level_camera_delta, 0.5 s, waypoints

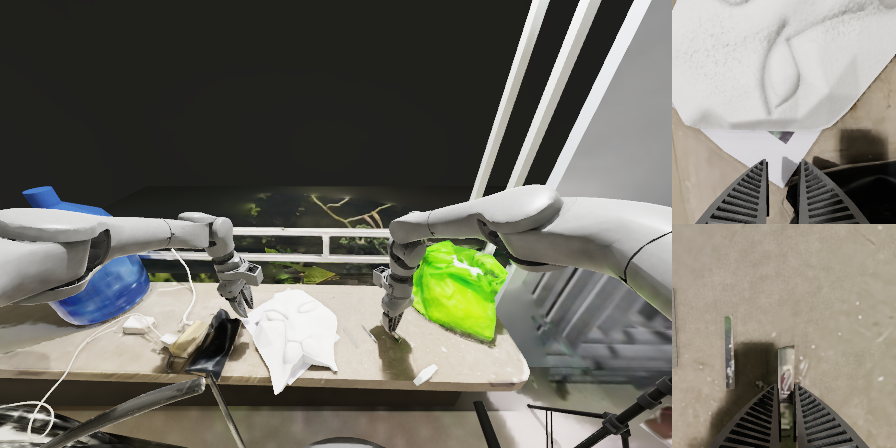R 187 700 502, 0 100 0, 84 0 54, 14. L -308 660 542, 7 100 3, -18 4 -98, 30. Base. Camera 732, 0 50 86, 100 0 0

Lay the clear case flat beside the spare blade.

R501513500500500500496 L500500500500500500501 B500500500
